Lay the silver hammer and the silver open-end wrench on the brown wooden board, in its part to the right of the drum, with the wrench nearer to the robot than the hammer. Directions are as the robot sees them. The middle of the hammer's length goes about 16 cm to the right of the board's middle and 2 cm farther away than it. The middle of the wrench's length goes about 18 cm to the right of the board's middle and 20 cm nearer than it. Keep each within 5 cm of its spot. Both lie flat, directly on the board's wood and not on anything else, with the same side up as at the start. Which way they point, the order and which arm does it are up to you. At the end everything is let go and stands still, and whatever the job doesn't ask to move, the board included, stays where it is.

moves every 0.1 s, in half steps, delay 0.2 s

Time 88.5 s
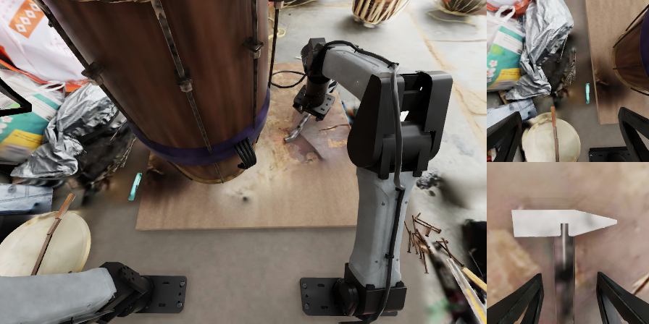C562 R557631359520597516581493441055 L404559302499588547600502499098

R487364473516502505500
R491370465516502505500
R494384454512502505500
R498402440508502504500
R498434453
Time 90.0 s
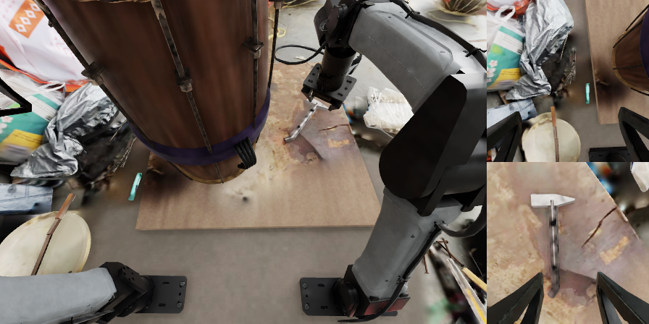C562 R555603347518596522580499441055 L404559302499588547600502499098

R499504498
R500504500
hold
hold
hold
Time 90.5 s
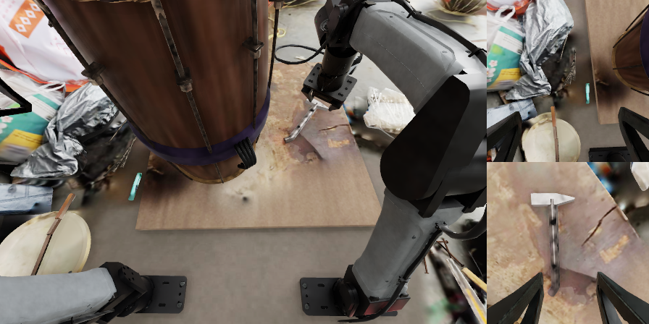C562 R555603347518596522580499441055 L404559302499588547600502499098

hold
hold
hold
hold
hold
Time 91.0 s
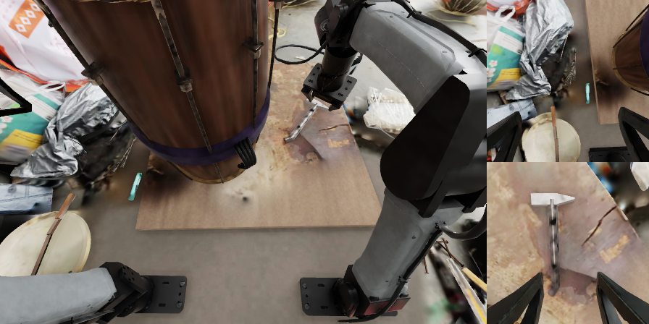C562 R555603347518596522580499441055 L404559302499588547600502499098

hold
hold
hold
hold
hold
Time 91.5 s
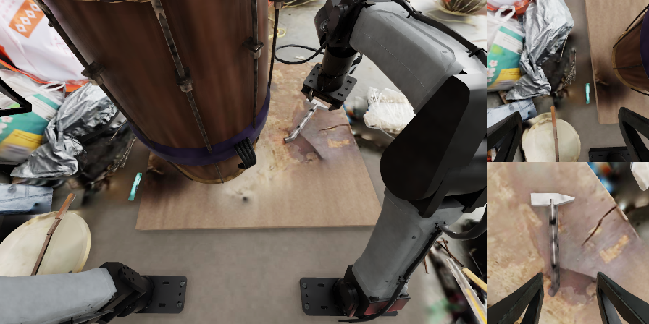C562 R555603347518596522580499441055 L404559302499588547600502499098

done
